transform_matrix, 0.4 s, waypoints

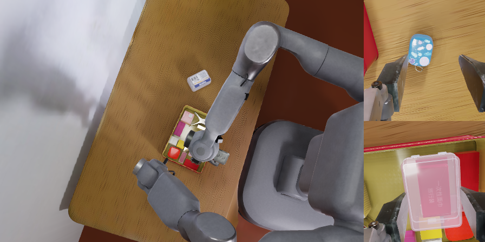R 411 64 91, 0 0 -100, 11 99 0, 49. L 536 200 81, 0 0 -100, 25 97 0, 48. Camera 445 180 1448, 5 -16 -99, -95 -31 0
right matrix: -0.993 0.114 0.005 0.411 0.114 0.993 0.001 0.064 -0.005 0.001 -1.000 0.091; gripper: 0.049
left matrix: -0.968 0.250 0.001 0.536 0.250 0.968 -0.003 0.200 -0.002 -0.003 -1.000 0.081; gripper: 0.048

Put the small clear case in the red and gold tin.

right matrix: -0.994 0.109 0.002 0.410 0.109 0.994 0.000 0.069 -0.002 0.000 -1.000 0.090; gripper: 0.039
left matrix: -0.968 0.250 0.002 0.536 0.250 0.968 -0.004 0.200 -0.003 -0.004 -1.000 0.081; gripper: 0.049
